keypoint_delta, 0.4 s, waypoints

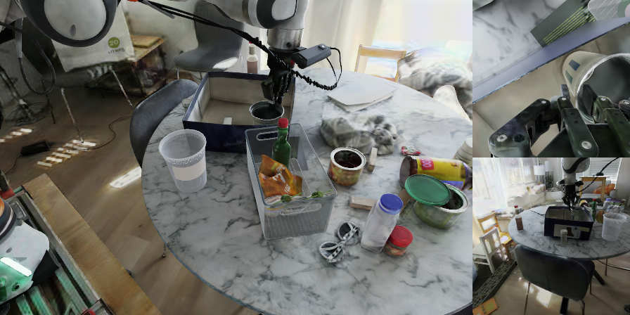R 88 451 708, -10 99 -11, -64 -15 -76, 24. Camera 569, -4 68 74, 100 6 0

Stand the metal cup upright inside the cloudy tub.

R500504497489497489515504520
